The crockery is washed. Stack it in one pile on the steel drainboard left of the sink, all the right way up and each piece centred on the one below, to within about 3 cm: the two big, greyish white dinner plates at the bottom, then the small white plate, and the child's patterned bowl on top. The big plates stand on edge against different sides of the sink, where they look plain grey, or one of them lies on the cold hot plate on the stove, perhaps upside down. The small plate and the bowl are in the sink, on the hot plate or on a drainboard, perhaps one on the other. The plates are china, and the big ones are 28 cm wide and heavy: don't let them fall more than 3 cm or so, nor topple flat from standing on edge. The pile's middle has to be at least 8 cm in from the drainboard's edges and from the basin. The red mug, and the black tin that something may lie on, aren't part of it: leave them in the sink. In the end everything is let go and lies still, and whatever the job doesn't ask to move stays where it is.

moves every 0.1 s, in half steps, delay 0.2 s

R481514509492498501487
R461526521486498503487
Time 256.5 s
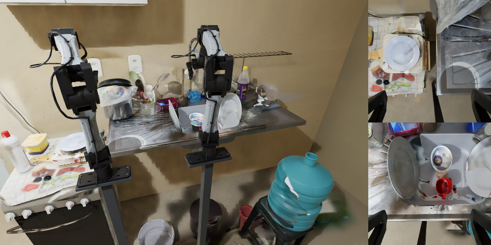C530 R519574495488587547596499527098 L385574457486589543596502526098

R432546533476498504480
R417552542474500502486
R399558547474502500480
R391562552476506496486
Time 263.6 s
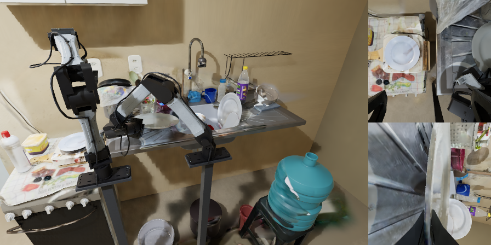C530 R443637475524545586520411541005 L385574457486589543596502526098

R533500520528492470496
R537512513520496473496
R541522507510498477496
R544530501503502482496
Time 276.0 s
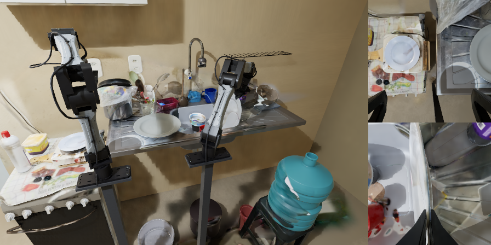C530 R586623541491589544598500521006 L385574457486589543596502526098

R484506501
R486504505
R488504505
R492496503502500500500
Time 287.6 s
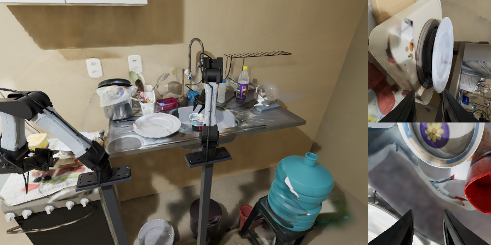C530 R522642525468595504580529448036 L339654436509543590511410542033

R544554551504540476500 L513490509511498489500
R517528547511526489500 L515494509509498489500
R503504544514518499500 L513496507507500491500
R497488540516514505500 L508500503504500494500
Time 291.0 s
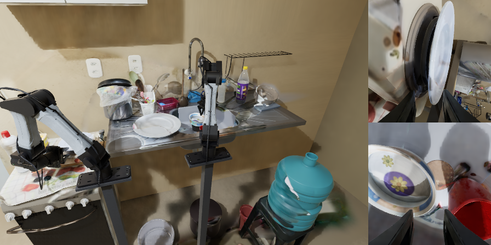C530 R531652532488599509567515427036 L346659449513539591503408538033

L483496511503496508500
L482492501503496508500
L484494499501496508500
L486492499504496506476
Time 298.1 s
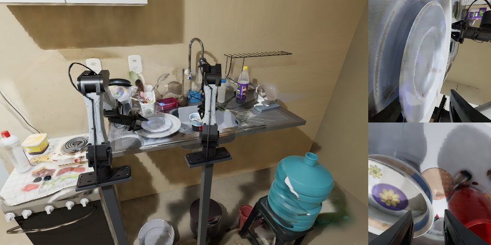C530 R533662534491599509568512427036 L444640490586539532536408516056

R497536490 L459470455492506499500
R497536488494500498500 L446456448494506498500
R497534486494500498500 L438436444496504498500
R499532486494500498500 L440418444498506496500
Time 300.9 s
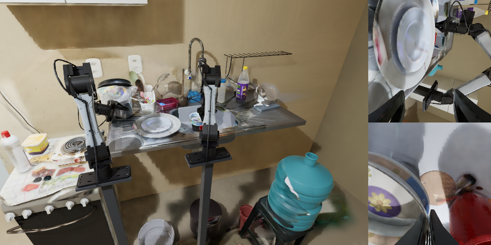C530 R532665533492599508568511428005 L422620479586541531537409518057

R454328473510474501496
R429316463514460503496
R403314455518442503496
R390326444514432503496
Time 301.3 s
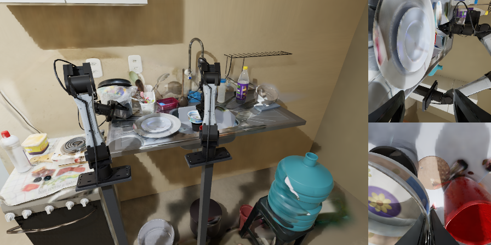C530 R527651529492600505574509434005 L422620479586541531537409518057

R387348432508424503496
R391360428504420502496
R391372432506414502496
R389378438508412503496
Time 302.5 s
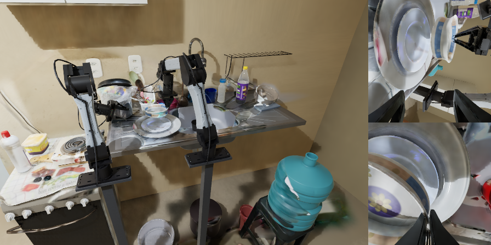C530 R471625503492600496586509550005 L421620479586541531537409517057

R495536512507500510496
R495522514507500510496
R497508512505500508496
R501502508500500504496
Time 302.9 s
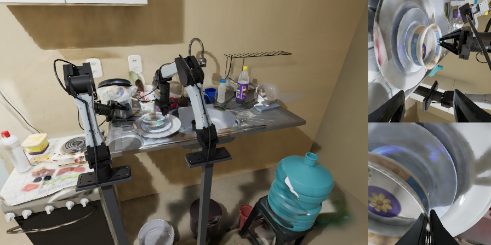C530 R470636500493600494583509555005 L421620479586541531537409517057

R500492506
R501484508502500506496
R501482508504500506496
R501482508504500506496
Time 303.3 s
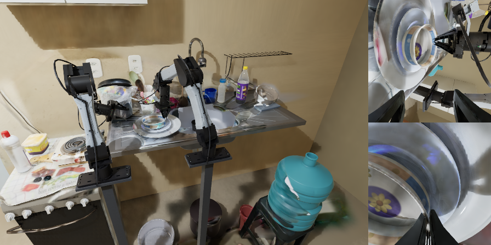C530 R470639500494600493583509555005 L421620479586541531537409517057

R501482508504500506496
R501482508504500506496
R501482508502500506496
R500482506
R498482506
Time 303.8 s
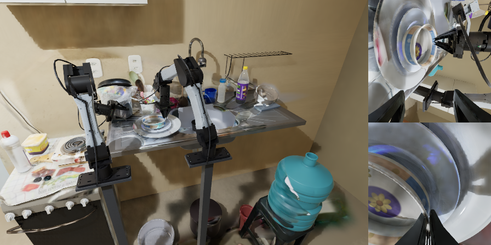C530 R470639501494600493583509555005 L421620479586541531537409517057

R498484504
R496484502
R496484502
R496484502
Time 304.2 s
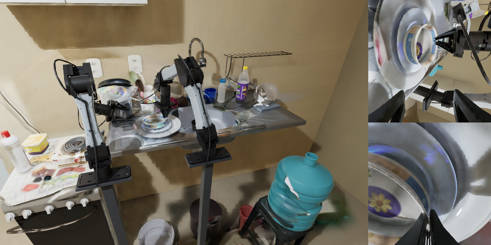C530 R471639501493600493583509555005 L421620479586541531537409517057

R496484502
R496486502
R496490500
R496494500
R496496500
hold
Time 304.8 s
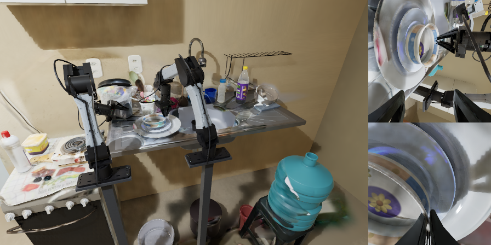C530 R470637501492600494583510555005 L421620479586541531537409517057

hold
hold
R502502498
hold
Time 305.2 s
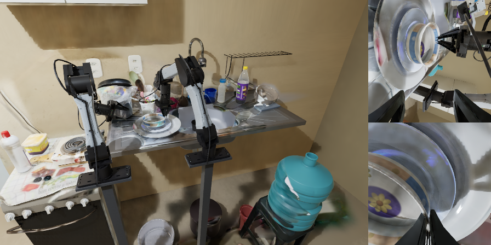C530 R470637502492599495583510555005 L421620479586541531537409517057

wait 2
R506514500
R512528499500500498496
R514534497
R512538493
R508526495500500498496
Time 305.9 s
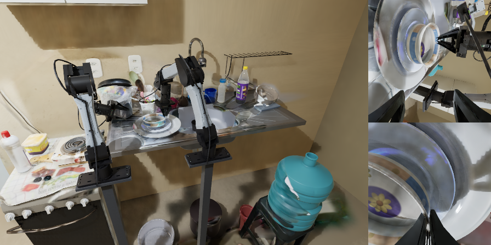C530 R471638501492599494583510555005 L421620479586541531537409517057

R502514500
R502508502502500498515
R502508502502498498515
R502502500502498498525
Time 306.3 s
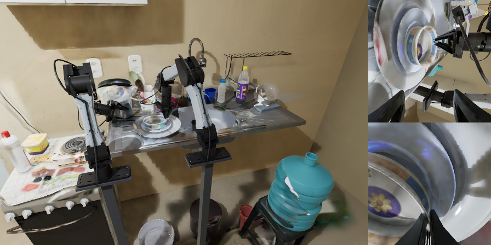C530 R472639500493599493583510555007 L421620479586541531537409517057

R504494498502498498514
R508474495500498498507
R512454493498498496500
R522430496498496496500
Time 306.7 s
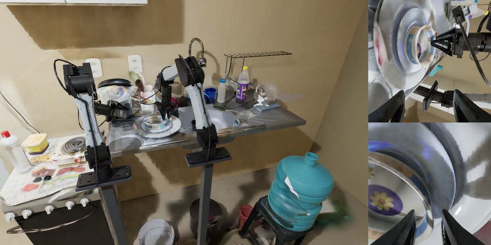C530 R472639500493599492583510555032 L421620479586541531537409517057

R534416498498494496500
R563422508494494494500
R585430516492496495500
R578440523494498496500
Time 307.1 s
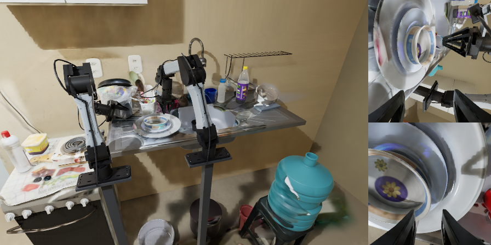C530 R474626503491599494582510556032 L421620479586541531537409517057

R558444522498500498500
R527466506
R510490495496496496500
R505510486492496495500
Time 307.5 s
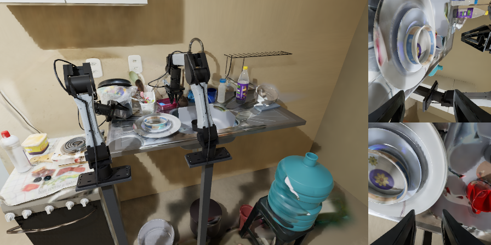C530 R485614510490599497584510554032 L421620479586541531537409517057

R501512488494496496500
R499512492496498496500
R500512494
R500512496
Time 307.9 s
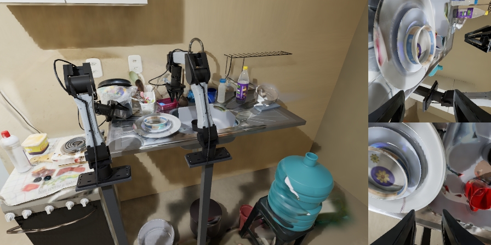C530 R485614509491599496583510554032 L421620479586541531537409517057

R502512496
R502512498
R502512498
R502512498
R502512498
R502510498
R502508500
R500506500
R500506500
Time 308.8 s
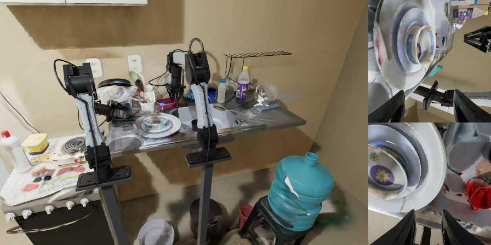C530 R485614508491599495583510554032 L421620479586541531537409517057

R500506500
R500506500
R500504502
hold
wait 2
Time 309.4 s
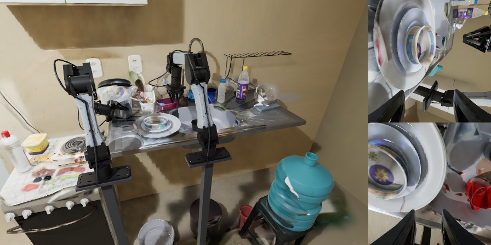C530 R486615508492599494583511554032 L421620479586541531537409517057

hold
hold
hold
hold
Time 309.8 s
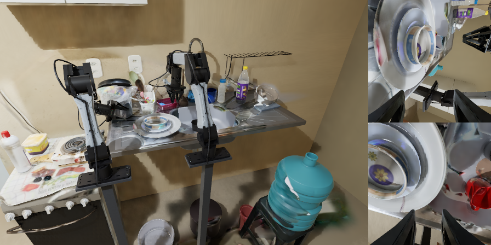C530 R486615508492599494583511554032 L421620479586541531537409517057

hold
hold
hold
hold
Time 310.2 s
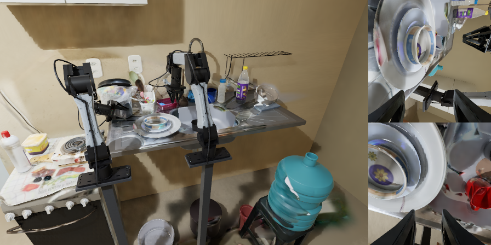C530 R486615508492599494583510554032 L421620479586541531537409517057

hold
hold
hold
hold
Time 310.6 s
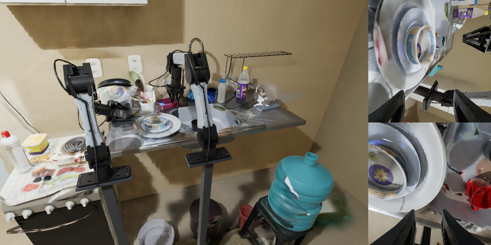C530 R486615508492599494583510554032 L421620479586541531537409517057

done
